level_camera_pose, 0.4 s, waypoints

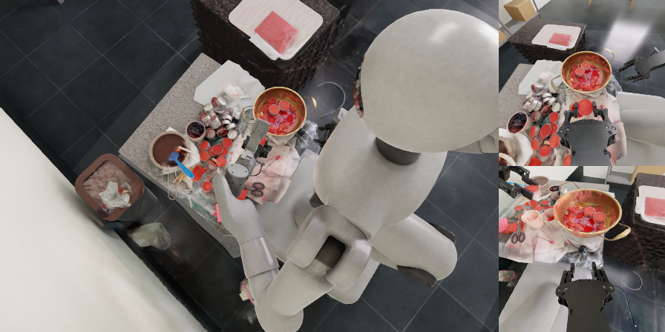R 264 1175 425, -74 62 27, 35 1 94, 44. L 43 1096 373, 31 66 69, 91 0 -41, 35. Camera 1243, 1 97 25, 100 -1 0
R566794356426562527535501594044 L511774343531566569591500459035

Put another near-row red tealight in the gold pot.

R566794356426562527535501594042 L533775369538565565586500450020
